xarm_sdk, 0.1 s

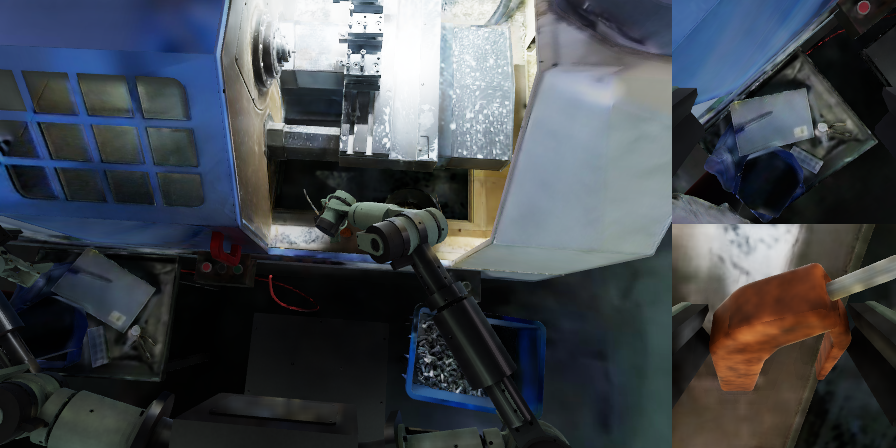R 491 -21 79, 4 18 -98, 95 29 9, 63. L 279 515 583, 23 -5 -97, -63 -77 -10, 75. Camera 196 -113 1340, 23 5 -97, 8 -100 -3
right.set_servo_cartesian([490.9, -21.1, 78.9, 174.7, -9.0, 107.8])
right.set_gripper_position(714)
left.set_servo_cartesian([279.1, 514.6, 582.5, -173.9, -11.9, -40.7])
left.set_gripper_position(850)

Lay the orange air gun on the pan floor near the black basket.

right.set_servo_cartesian([490.5, -11.8, 67.5, 175.2, -9.2, 108.3])
right.set_gripper_position(531)
